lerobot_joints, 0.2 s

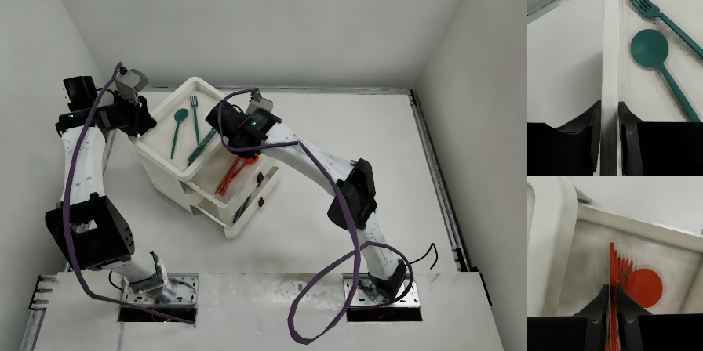R joints 56 127 129 -65 33 69, 353 85 198, 65 -1 -76, -29 -93 -23, 4. L joints 19 85 79 -40 43 34, 392 333 266, 71 -49 -51, -56 -83 2, 16. Camera -182 37 964, 50 -1 -87, 0 -100 2
{"right_j1.pos": 55.5, "right_j2.pos": 127.4, "right_j3.pos": 129.0, "right_j4.pos": -64.6, "right_j5.pos": 32.9, "right_j6.pos": 69.0, "right_grip.pos": 5, "left_j1.pos": 19.3, "left_j2.pos": 85.3, "left_j3.pos": 79.4, "left_j4.pos": -39.6, "left_j5.pos": 43.5, "left_j6.pos": 34.3, "left_grip.pos": 17}

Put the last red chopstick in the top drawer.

{"right_j1.pos": 55.5, "right_j2.pos": 128.1, "right_j3.pos": 130.9, "right_j4.pos": -66.8, "right_j5.pos": 34.2, "right_j6.pos": 69.6, "right_grip.pos": 17, "left_j1.pos": 19.3, "left_j2.pos": 85.3, "left_j3.pos": 79.4, "left_j4.pos": -39.6, "left_j5.pos": 43.5, "left_j6.pos": 34.3, "left_grip.pos": 0}
